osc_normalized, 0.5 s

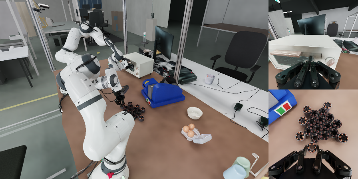R 290 -33 40, 18 -24 -96, -79 -62 1, 44. L 673 426 154, 92 29 -27, 31 -95 1, 0. Camera -126 -927 853, 43 71 -55, 86 -52 0

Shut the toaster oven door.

[0.001, -0.001, 0.000, 0.000, 0.000, 0.000, 0.92, -0.012, -0.005, -0.002, 0.000, 0.000, 0.000, 1.00]
